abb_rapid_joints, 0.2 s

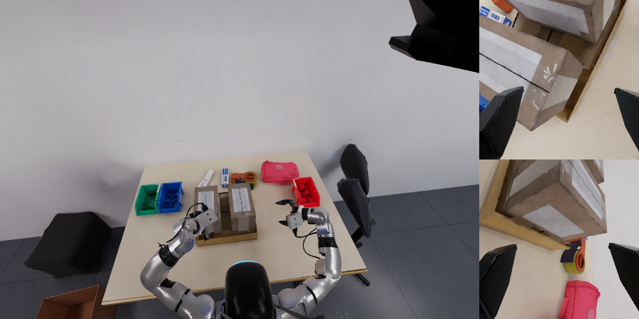R joints -64 -72 27 32 32 -36 78, 342 -166 243, 37 80 -47, 63 15 76, 80. L joints -101 77 -44 -19 -42 79 -55, 302 136 258, 50 -35 -79, -83 -46 -32, 81. Camera -82 9 1015, 70 -2 -71, -5 -100 -2
T_ROB_R: MoveAbsJ [-64.0,-72.4,26.6,32.0,31.6,-36.0,78.4], vmax, fine, tool0;
T_ROB_R: g_MoveTo 79.9;
T_ROB_L: MoveAbsJ [-100.5,77.5,-44.1,-18.9,-41.6,79.3,-55.5], vmax, fine, tool0;
T_ROB_L: g_MoveTo 80.8;

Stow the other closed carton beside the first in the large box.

Stop;
